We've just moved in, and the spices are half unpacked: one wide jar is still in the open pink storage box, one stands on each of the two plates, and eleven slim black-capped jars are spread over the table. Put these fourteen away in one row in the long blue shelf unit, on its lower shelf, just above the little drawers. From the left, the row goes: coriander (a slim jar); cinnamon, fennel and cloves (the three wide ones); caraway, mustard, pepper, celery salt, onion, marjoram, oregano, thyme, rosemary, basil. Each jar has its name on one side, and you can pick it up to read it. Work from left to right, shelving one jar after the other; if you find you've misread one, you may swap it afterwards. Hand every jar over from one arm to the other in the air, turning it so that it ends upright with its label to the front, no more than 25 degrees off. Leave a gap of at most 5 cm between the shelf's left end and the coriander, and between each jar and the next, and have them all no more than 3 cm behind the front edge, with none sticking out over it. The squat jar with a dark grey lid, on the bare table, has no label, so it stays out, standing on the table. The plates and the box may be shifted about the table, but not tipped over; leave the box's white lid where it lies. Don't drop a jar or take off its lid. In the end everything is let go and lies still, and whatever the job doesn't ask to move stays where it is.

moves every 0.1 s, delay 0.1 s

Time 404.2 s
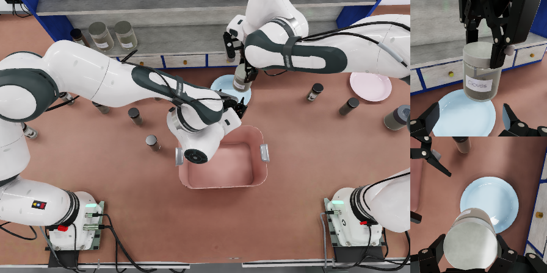C570 R534705391495600497479502598072e614599308 L524713375535544582592497462086e402617325

R498491509503497495490 L507496502500499504500
R500491509503498495490 L506496503500499504500
R502491509503499495490 L504495503500499503500
R503491509503499495490 L504495504500499504500
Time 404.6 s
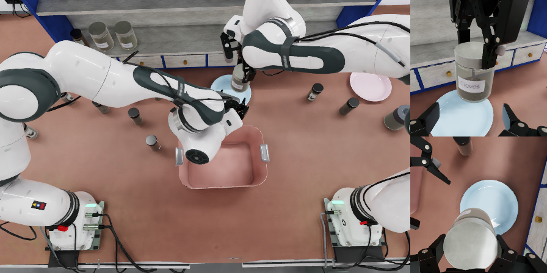C570 R533705391495600498478501597072e614600308 L525714375536545582592497461086e403617325

R503491509503499495490 L503495503500499504500
R502493508502500496490 L503495503500499503500
R501495505502501497490 L503496502
R501499503 L501497501
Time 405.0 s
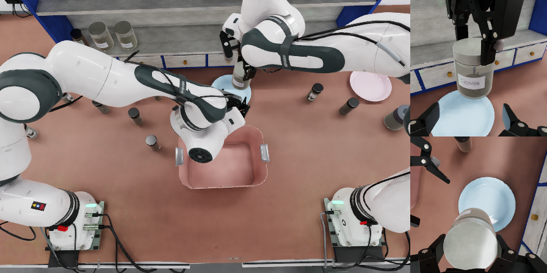C570 R533703392499600499475500597072e613600309 L526713376534546582593500462086e404617325

R500501501
R501501500 L498499500
L498499500
L498499499
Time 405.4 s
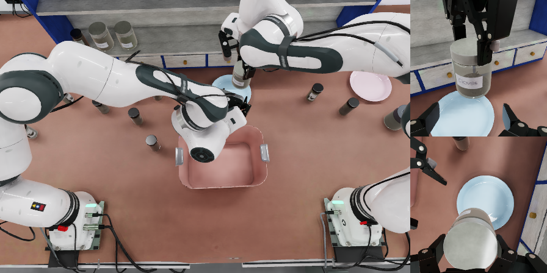C570 R533703393500600500477500597072e613600309 L527713376533546582593500463086e404617325

L498498499
L498498499
L498498499
L498498499
L498498499
L498499500
L498500500
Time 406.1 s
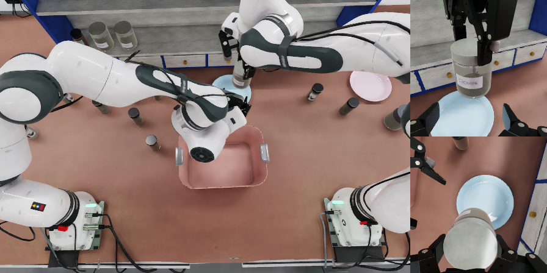C570 R533703393500600500477500597072e613600309 L527712376533546582593500462086e404617324

L498500499
L498501499
L498501499
L498501500
hold
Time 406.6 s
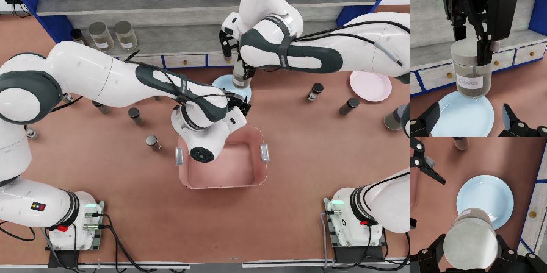C570 R533703393500600500477500597072e613600309 L527712376533546582593500462086e404617324

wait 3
L503500509501500499500
L507501517503500498500
L512501527504500497500
L519500534506501496500
L525502536506501496500
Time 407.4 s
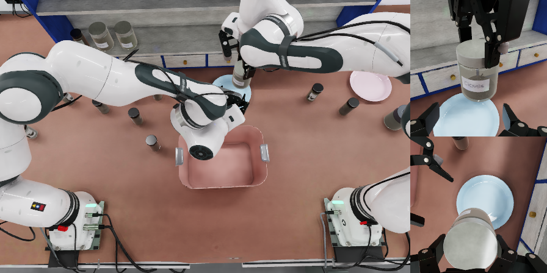C570 R533703393500600500477500597072e613600309 L525712382532543584593502463086e404618325

L529506534506502495500
L530510530504502495500
L529513527504502495500
L527513522503501496500
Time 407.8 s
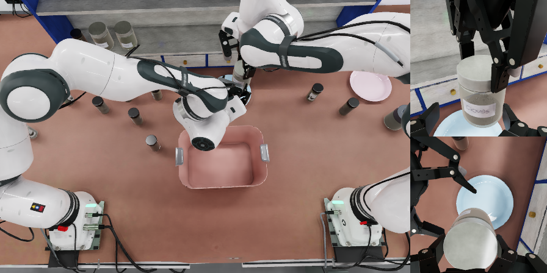C570 R533703393500600500477500597072e613600309 L528710391534538586593502463086e406620327

L525513519502501496500
L522511514502501497500
L520510513502501497500
L517510510502501498500
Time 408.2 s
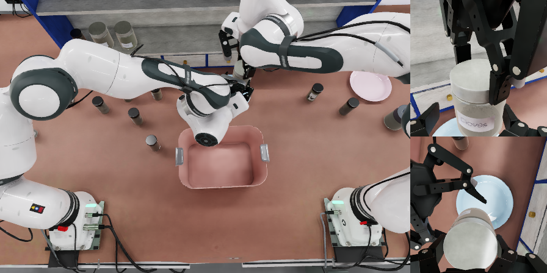C570 R533703393500600501477499597072e613600309 L531711394534536587593501463086e407623329

L515510508
L514510507
L513510506
L513510506
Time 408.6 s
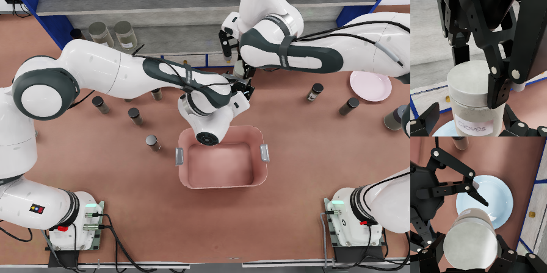C570 R533703393500600501477499597072e613600309 L531711395534535587593501463086e408624329

L512511504
L508511502
L505508500
L501503499
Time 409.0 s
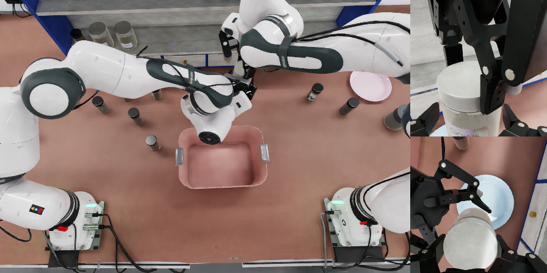C570 R533703393500600500477500597072e613600309 L535714397536535587592500462086e410628331

L499499499
L498496499
L498495499
L498495499500500500460
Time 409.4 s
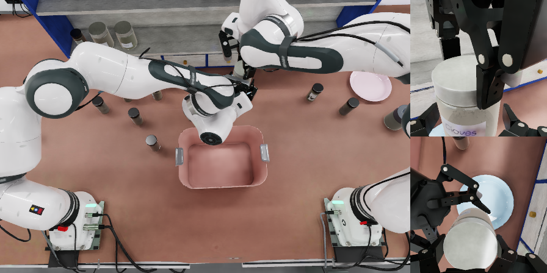C570 R533703393500600501477499597072e613600309 L535715397535535587593500462086e410629331

L498496499500500500460
L498496499500500500460
L498496499500500500460
L498496499500500500460
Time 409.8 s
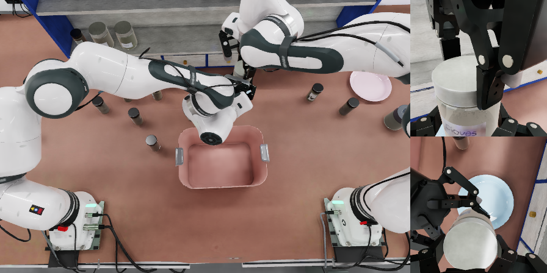C570 R534703393500600501477499597072e613600308 L535715397535535587593500462071e410629331

L498497499500500500460
L497497499
R499502500 L497498499
R499502500 L497498498
R499502500 L497498498
R499502500499500500514 L497498498
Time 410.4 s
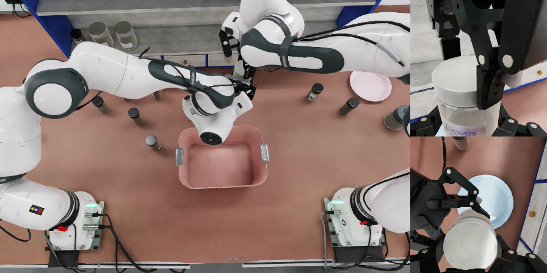C570 R533702393500600501477499597072e613600308 L535714397535534587593500462071e410629331

R499503500499500500514 L498498499
R500503500499500500514 L498498499
R500502501499500500511 L499499499
R499502500
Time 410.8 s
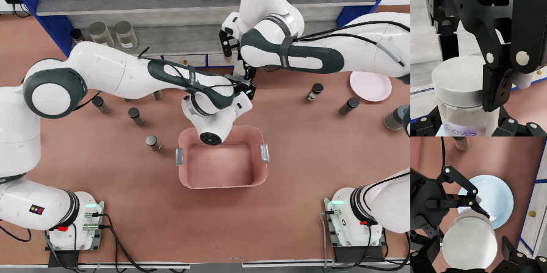C570 R534703393500600501477499597086e613600308 L535713396536534587592500462071e410628331

R498502500 L498502501
R497502500 L499503502
R497502500 L499503502
R497502500 L500502501
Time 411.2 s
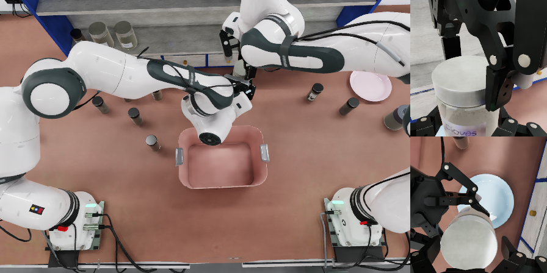C570 R534703393500600500477500597086e613600308 L534713396535534587593500462071e409628331

R497502500 L501502500
R498501501 L501502500
R498491501 L501502500
R498481502 L501501500
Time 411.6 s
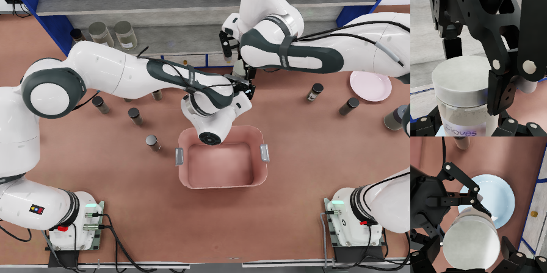C570 R534703392500600500478500597086e613600309 L534713397535534587593500463071e409628331

R503471501500503500500 L501501500
R508464500500506500500 L502501500
R519472498501514500486 L496501502
R530482496501522500486 L491501503500498500490
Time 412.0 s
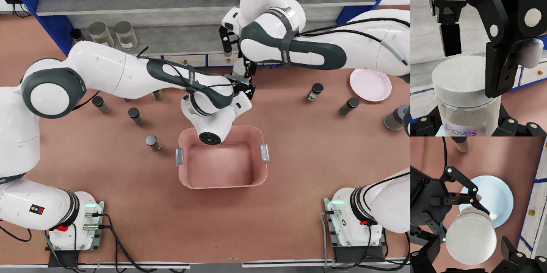C570 R534698393500600499480501598086e614600308 L534713397535534587593500463071e409628331

R537493494501526500486 L481501506500497500490
R542502491501528500500 L472500509500495500490
R544505489501529500500 L460498512501493500490
R543505489502529500500 L452495514502492501490
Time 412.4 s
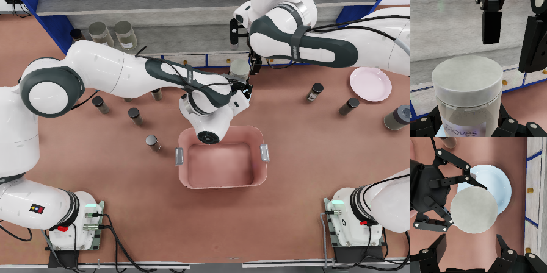C570 R543697393501600498507502600072e617597305 L529715399532536588594499466071e407627331

R532501490502521500500 L462492509502494501490
R530501491503520501500 L460491509502493501490
R530501491503522501500 L458490509502493500490
R526500492503519501500 L465490507503494500490
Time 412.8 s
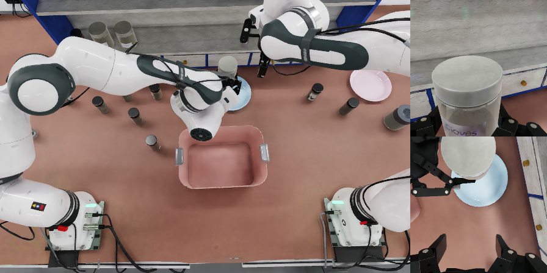C570 R551699392501600498529502596072e620595302 L517716403525536590596499473071e403623331

R530501492502520501500 L460490508503493500490
R532501492502522501500 L457491509502492500490
R528500493503519501500 L464491507502493500490
R529501492503520501500 L461490509502493500490e489480486
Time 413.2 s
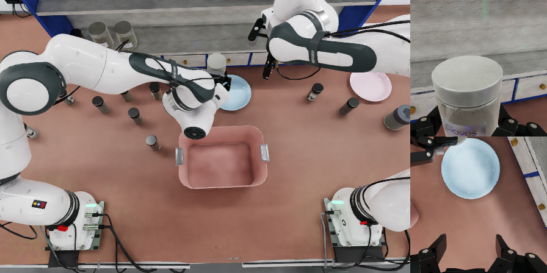C570 R559701391501600497547502588072e623594299 L506716406519536591598499480071e399620329

R531501491503522501500 L458489510502493501490e489479485
R526500491503519501500 L464489508503494501490
R529501491503520501500 L460489510503494501490
R531501491503522501500 L457489511503493500490
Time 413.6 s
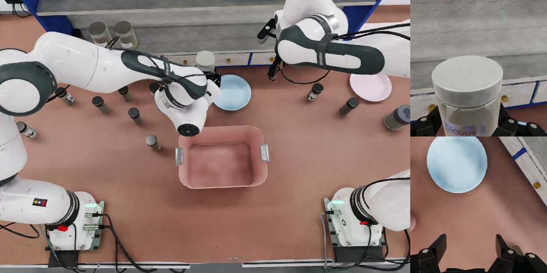C570 R566703390501600498562501578072e625593297 L496715408513537592599499486071e396616327

R526500492503519501500 L464490509503494500490
R529501492503520501500 L461490510503493500490
R530501491502522501500 L458489511503492501490
R526500491502519501500 L465489509503494501490
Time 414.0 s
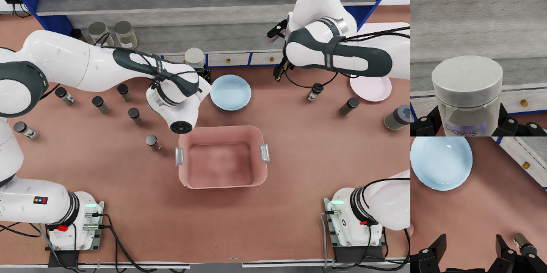C570 R573705389501600498576501565072e628592295 L485716411506537593600499493071e393613325

R528501491503520501500 L462489510503493501490
R529501491503522501500 L459489511503493500490
R525500492503519501500 L465489509503494500490
R528501491503520501500 L462489510503493500490
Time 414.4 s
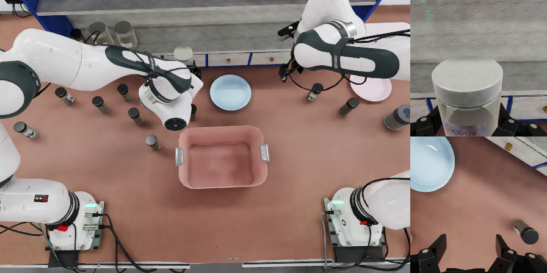C570 R580707388501600497587500549072e630591293 L474715415500536593600499500071e390611324

R530501491503522501500 L459488511502493501490
R525500491503518501500 L466488509502494501490
R527501491503520501500 L463488510503494501490
R529501491503522501500 L461489511503493500490
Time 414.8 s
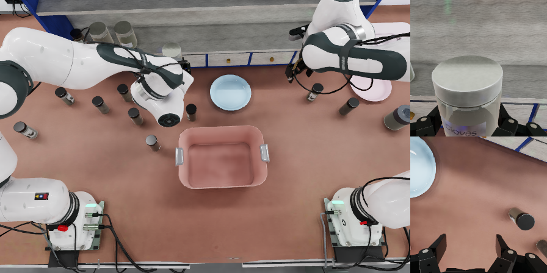C570 R587708388501600497595500532072e632591291 L463715418493536593600500508071e387609322

R524500491503519501500 L468490509502494500490
R528501491503520501500 L466490513502494500490
R530501490503523501500 L465489517502494500490
R534503490503526501500 L466490523502495500490
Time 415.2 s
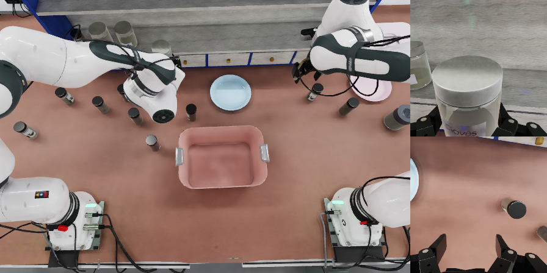C570 R595710387501600497599500512072e634590289 L452715421486535592599500515071e385608321

R537503489503528501500 L469492527501496500490
R538504489503529500500 L478494530
R537503489503529500500 L487493533
R537503489503529500500 L496493536
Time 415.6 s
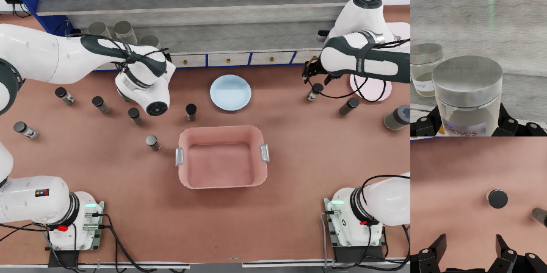C570 R605713386501600497599499484072e636590287 L441715427481536591598500521071e382607321

R537503489504528500500 L501494538502503501490
R537504489504528500500 L504497539502503501490
R537504489504528500500 L506501540501504502490
R537504489503529500500 L507504540501504502490
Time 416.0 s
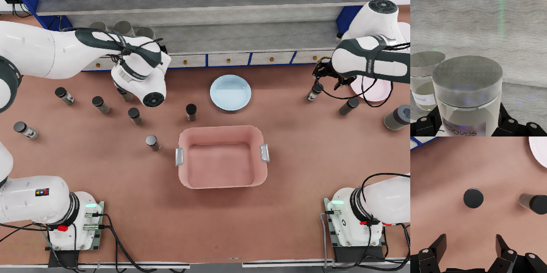C570 R616716385500600497590499457072e637590285 L438713435480535591597498522071e381609323

R537503489503529500500 L506505541500504502490
R536503489503529499500 L506506538500504502490
R536503490504528499500 L507507535500504502490
R536504489504528499500 L508508528501505502490
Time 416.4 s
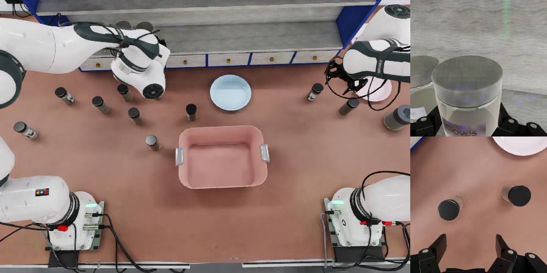C570 R627719383499600497574498432072e639589284 L437714442479535591597498523071e380612327

R536505489503528499500 L509510521501505502490
R537506489503528499500 L509510516501505503490
R536507490503528499500 L509508513501504503490
R536510490503528498500 L509505513501504503490
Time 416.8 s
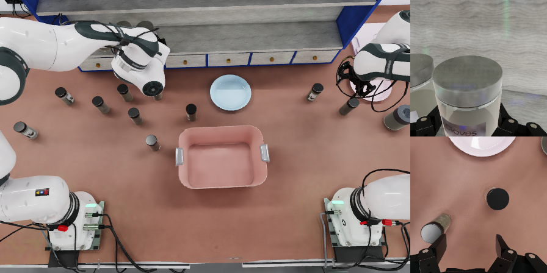C570 R637722382499600497551498414072e640589284 L437717444480536591598498522071e380614329

R536513490503528498500 L509503513502504503490
R532517491503525498500 L509502513502504503490
R528519493502521498500 L509503513502504503490
R523520495502517498500 L509503513502504503490
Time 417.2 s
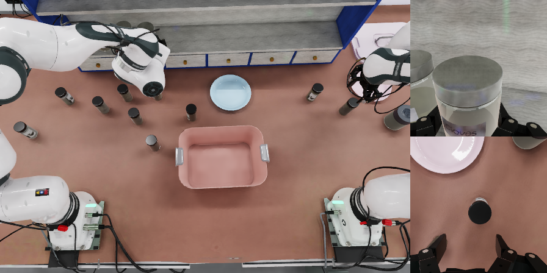C570 R647726380499600499527500404072e641590285 L437718445480536591598498522071e379615330

R517518497501513498500 L509502513502504502490
R512517498501509498500 L509502513502503502490
R508515499501506499500 L509501512502503502490e506508506
R506514499501504499500 L509501512502503502490e506507506
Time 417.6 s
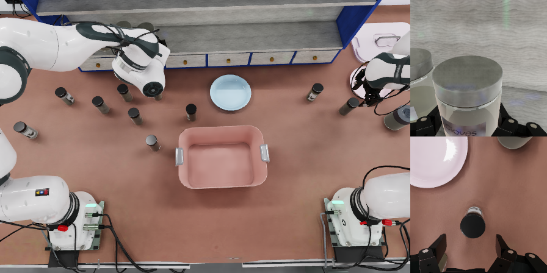C570 R651730379499600499517499401072e641590288 L437719445480536591598498522071e380616330

R504513499501503499500 L509501512502504502490
R503513499501503499500 L510502510502503502490
R503512499502503499500 L508503507
R503511499502503499500 L505503504
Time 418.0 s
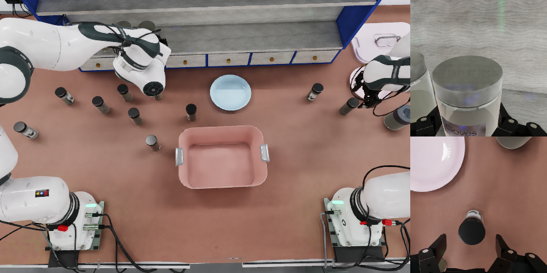C570 R652733379500600499516499401072e641590290 L439719447482534592598499520071e381617331

R502508498502503500500 L502501502
R501505498
R501503498 L498499499
R501502499 L498499498
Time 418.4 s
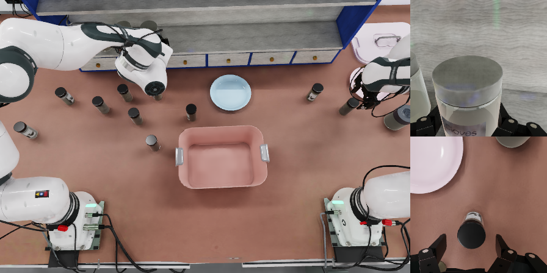C570 R652735379500600499514499401072e641591292 L440720448482534592598500519071e381618332

R501502499 L498499498
R500502498 L498499498
L498499498
L498499498
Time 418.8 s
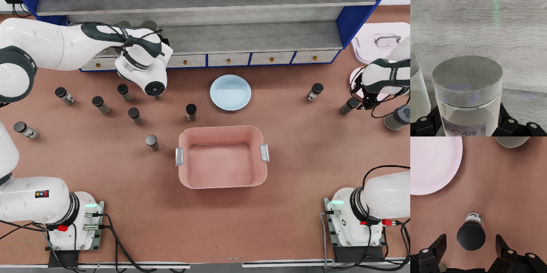C570 R652736379500600500513500401072e641591292 L440720448482534592598500519071e381618332

L498499498
R499498500 L498499498
R499498500 L498499498
R499498500 L498499498
R499498500 L498499498
R499498500 L498499498
R499498500 L498499498
R499498500 L499499498
R499498500 L499499498
R499498500
R499498500
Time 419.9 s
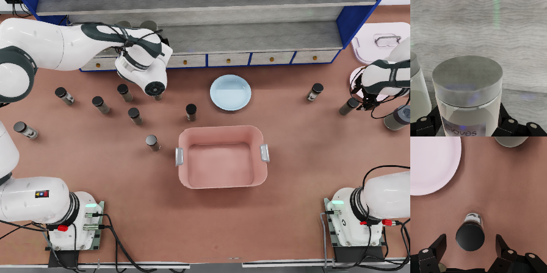C570 R652736379500600500513500401072e641591292 L439720448482534592598500519071e381618332

R499498500
hold
hold
hold
hold
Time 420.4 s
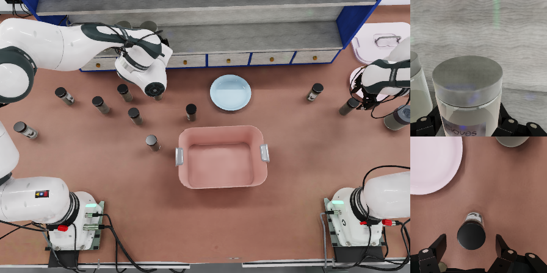C570 R652735379500600501513501401072e641591291 L439720447482534592598500519071e381617332

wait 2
R500506499 L500499501500500499515
R500513499 L499499501500500499515
R500517500 L499499501500500499515
R500520501499500499500 L498499500499500499510
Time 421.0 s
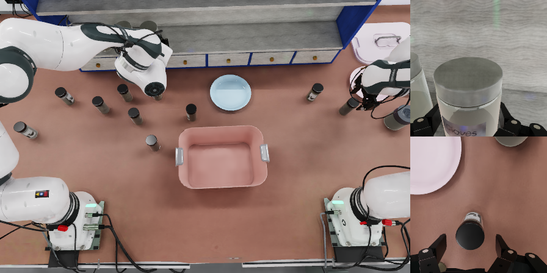C570 R652736378500600500513501401072e641591292 L439718448482533593598500519086e381617331

R501520503 L499501496
R502520505 L499503493
R502518506 L500502488
R502515506 L501501485
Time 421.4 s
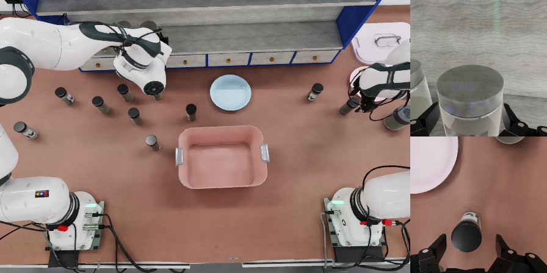C570 R652738377500600500513500401072e641591293 L439716448482532593598501519086e381616330

R502512506 L501500482
R502511506 L501500480
R502510507 L501500479498499498500
R501509506 L500501478498499498500
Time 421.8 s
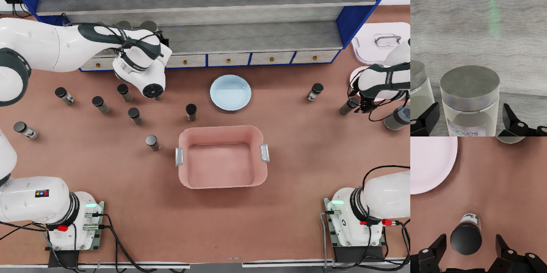C570 R652740378500600500513500401072e641591295 L440714444483532593599501517086e381613328

R501507505 L500501477498498499500
R501504505 L499501476497498499500
R500500505500499500460 L499501478498497499500
R500498503500499501460 L499501480498497498500
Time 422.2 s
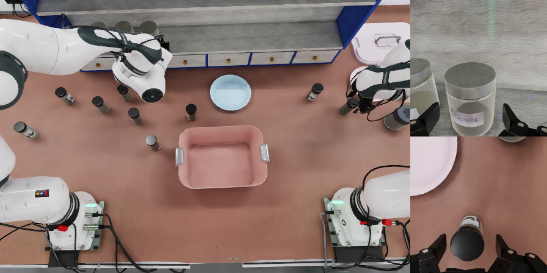C570 R652742379501600500512499401072e641592298 L441713439484533593599501516086e382610325

R499498501500499501460 L499501478498497498500
R500498499500499501460 L500502476498497498500
R500491497500493500460 L501501472498498499500
R500483497499488500460 L502500469
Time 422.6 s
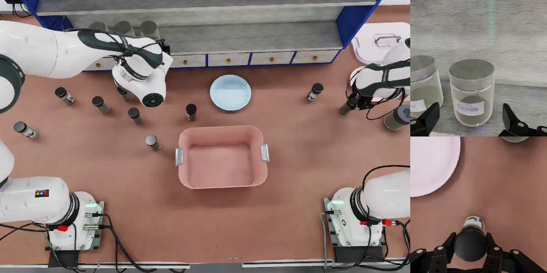C570 R652742380500600500513500401046e641592298 L442713433484533593599501517086e383608322

R499470497499481500460 L506499467
R499458497500477500490 L509498466499499498500
R498451497501474500490 L515498466499501498500
R498449494501472499490 L520499466498502498500
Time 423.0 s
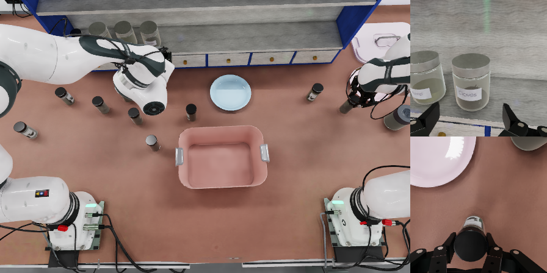C570 R651736381499600499532499405046e641591294 L445712424486534593599501515086e384605318

R497452492501471498490 L526499467498503499486
R497455491501471498490 L532500469498504499486
R496460492501471497490 L536500470498505499487
R495463492501471497490 L538501471498506498500
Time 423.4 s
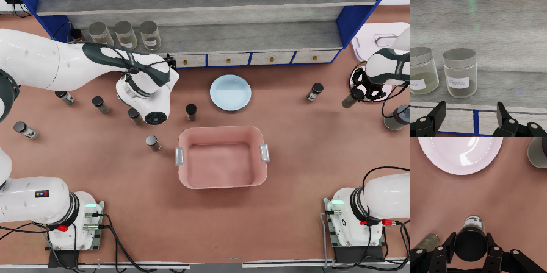C570 R648724381497600499558501418046e642590285 L454712416491535593600501509072e386603315

R493467493501471497490 L538502471497506499500
R492470493501471497490 L538502471497506499500
R491473493501471497490 L539502471497506499500
R490475494501471496490 L539502471496506499500
